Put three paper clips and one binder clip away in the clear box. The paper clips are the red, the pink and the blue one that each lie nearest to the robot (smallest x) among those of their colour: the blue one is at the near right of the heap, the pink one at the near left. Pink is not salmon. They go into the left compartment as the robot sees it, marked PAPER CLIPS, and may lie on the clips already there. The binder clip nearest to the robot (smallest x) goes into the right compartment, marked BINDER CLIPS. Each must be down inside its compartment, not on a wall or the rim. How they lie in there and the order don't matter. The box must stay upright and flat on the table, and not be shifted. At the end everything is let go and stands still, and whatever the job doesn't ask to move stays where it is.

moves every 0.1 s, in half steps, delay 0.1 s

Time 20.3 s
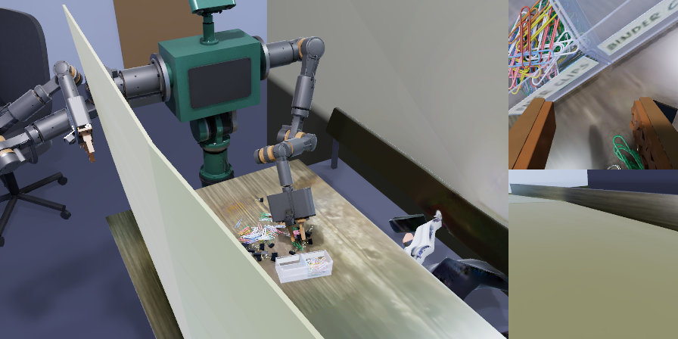C534 R384683536538564433472577558072e302684559 L532760535519580444416543533028e546733641

L447502581523536486500e458520527
L452502584525536485500e458518527
L452498588523538488500e456516527
L456496589524538490500e457514529
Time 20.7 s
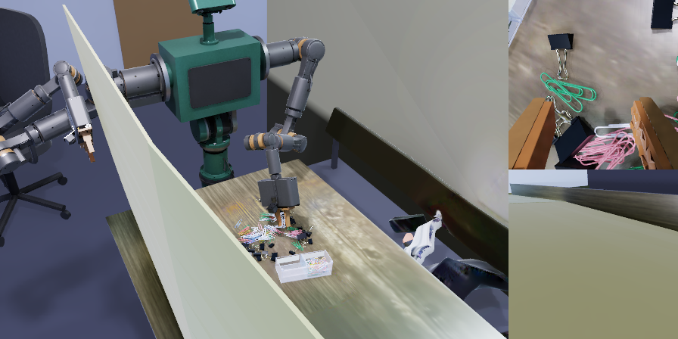C534 R384683536538564433472577558072e302684559 L522759554515588454435544563028e537737647

L460496589525538492500e457512529
L465492590521538495500e458512531
L466490587520538497500e460510531
L470492586520538497500e461506528
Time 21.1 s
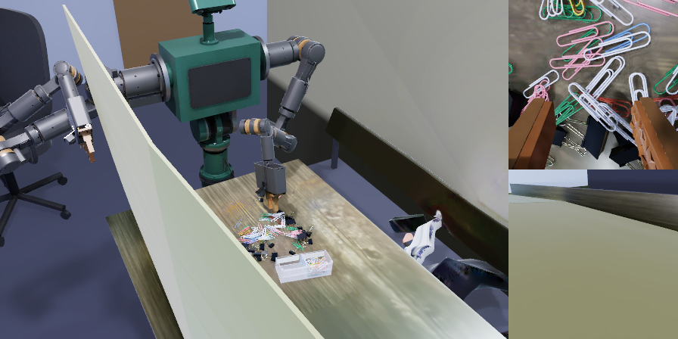C534 R384683536538564433472577558072e302684559 L514757573508594467460533585028e528739653

L474490580519538500500e463506527
L478490577517536501500e464504525
L482490572513532502500e468502525
L484492566514530504500e472502522
